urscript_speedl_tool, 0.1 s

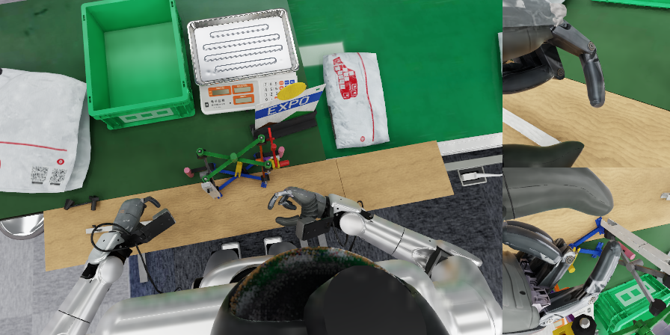R 60 805 60, -81 34 -47, -52 -6 85, 25, tips 66 138 105, 67 144 131, 26 100 80, 23 99 84, 8 124 87. L -272 919 71, 44 88 16, 24 6 -97, 29, tips 40 -131 114, 23 -139 146, -11 -109 87, -17 -111 85, -26 -133 88. Camera 1008, 0 98 22, 100 0 0

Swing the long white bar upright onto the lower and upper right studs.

speedl(in_tool([0.000, 0.000, 0.000, 0.00, 0.00, 0.00]), a=5) # right
rq_move(197) # right
set_thumb([0.000, 0.000, 0.000]) # right
set_index([0.000, 0.000, 0.000]) # right
set_middle([0.000, 0.000, 0.000]) # right
set_ring([0.000, 0.000, 0.000]) # right
set_little([0.000, 0.000, 0.000]) # right
speedl(in_tool([-0.172, 0.026, 0.017, -0.14, -1.21, 0.18]), a=5) # left
rq_move(189) # left
set_thumb([0.000, 0.000, 0.000]) # left
set_index([0.000, 0.000, 0.000]) # left
set_middle([0.000, 0.000, 0.000]) # left
set_ring([0.000, 0.000, 0.000]) # left
set_little([0.000, 0.000, 0.000]) # left
